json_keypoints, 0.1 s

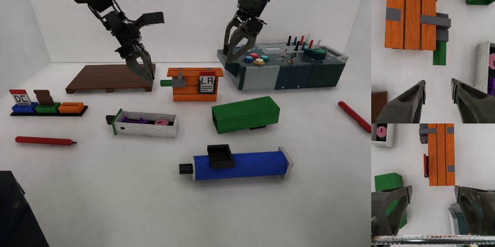R 441 -78 134, -2 42 -91, 100 -4 -4, 67. L 429 127 77, -21 -49 -85, -97 -3 25, 29. Camera -111 29 324, 80 1 -60, 0 -100 -1
{"right": {"points": [443.3, -128.5, 242.6, 397.4, -76.5, 135.4, 484.5, -80.1, 131.9]}, "left": {"points": [454.5, 185.6, 178.8, 405.6, 126.4, 83.4, 453.1, 127.6, 70.9]}}

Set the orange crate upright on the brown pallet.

{"right": {"points": [424.7, -164.2, 258.7, 384.0, -108.4, 151.2, 470.2, -123.9, 146.3]}, "left": {"points": [452.5, 166.0, 213.9, 407.9, 110.7, 114.0, 457.0, 111.5, 104.2]}}
